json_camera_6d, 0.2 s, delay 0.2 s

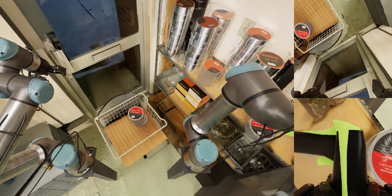R 825 128 876, -3 63 78, -100 -1 -3, 57. L -481 -129 773, -3 10 99, -100 1 -3, 88. Camera 889, 0 -54 -84
{"right": {"position": [0.825, 0.128, 0.876], "rotation": [0.011, 0.779, -0.626, -1.000, -0.007, -0.027], "gripper": 0.057}, "left": {"position": [-0.481, -0.129, 0.773], "rotation": [0.014, 0.995, -0.097, -0.999, 0.011, -0.031], "gripper": 0.088}}

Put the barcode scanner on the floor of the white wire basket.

{"right": {"position": [0.739, 0.086, 0.811], "rotation": [0.043, 0.805, -0.592, -0.996, -0.010, -0.086], "gripper": 0.017}, "left": {"position": [-0.481, -0.129, 0.773], "rotation": [0.014, 0.995, -0.097, -0.999, 0.011, -0.031], "gripper": 0.088}}
